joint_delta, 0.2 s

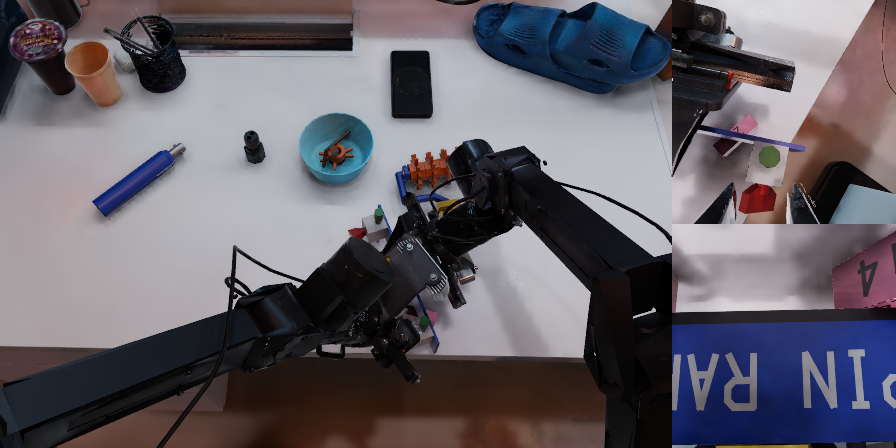R joints 18 123 94 -62 -52 86, 335 -36 76, -29 74 -61, -93 -37 0, 34. L joints -53 96 67 -22 8 -1, 256 -60 120, 25 -59 -77, -83 -55 15, 25. Camera 17 -3 843, 46 5 -89, 5 -100 -3

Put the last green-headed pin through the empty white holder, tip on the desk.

R500500500500500500489 L557469442561632478501
